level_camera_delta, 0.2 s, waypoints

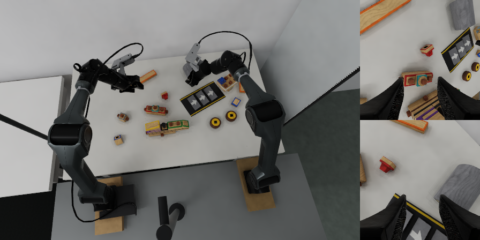R 36 793 527, -49 85 21, 46 4 89, 48. L -204 756 451, 50 85 16, 86 -51 -1, 49. Camera 908, -2 93 37, 100 2 0

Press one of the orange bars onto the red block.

R501494504502500499501 L510517492482483497499
